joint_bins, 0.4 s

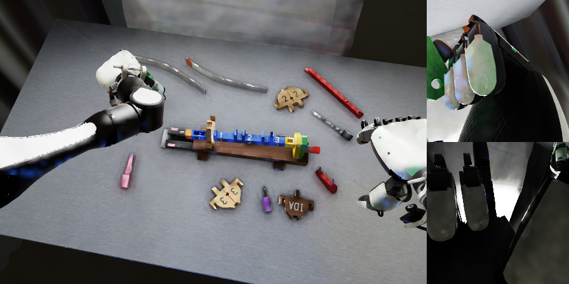R joints -21 -26 32 -106 -18 47, 386 -221 188, 12 51 -85, -98 -5 -17, 89, tips 35 133 69, 38 18 82, 24 77 -1, 40 74 -13, 55 71 -26. L joints 28 -76 85 72 68 -68, 579 234 55, 51 -38 -77, 59 81 -1, 32, tips 20 -100 83, 22 -45 89, 15 -74 13, 32 -73 3, 49 -72 -7. Camera 152 16 750, 40 6 -92, 14 -99 0

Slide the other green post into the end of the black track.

128 128 128 128 128 128 250 128 128 128 128 128 128 128 128 128 128 128 128 128 128 128 174 190 72 212 38 74 0 128 128 128 128 128 128 128 128 128 128 128 128 128 128 128
